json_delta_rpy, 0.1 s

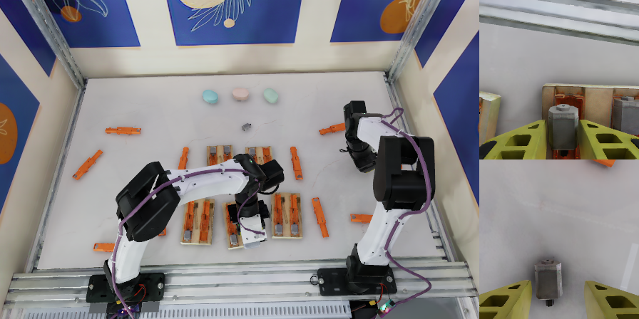R 356 -398 27, 9 -41 -91, -97 -25 2, 36. L 133 -29 41, -33 -8 -94, -17 99 -2, 19. Camera -178 -4 954, 51 0 -86, -3 -100 -2

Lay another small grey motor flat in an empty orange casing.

{"right": {"position": {"x": -0.4, "y": 0.2, "z": -2.9}}, "left": {"position": {"x": -0.2, "y": 0.8, "z": -1.8}, "rotation": {"roll": 0.3, "pitch": 0.1, "yaw": 0.0}, "grip": 0.07}}
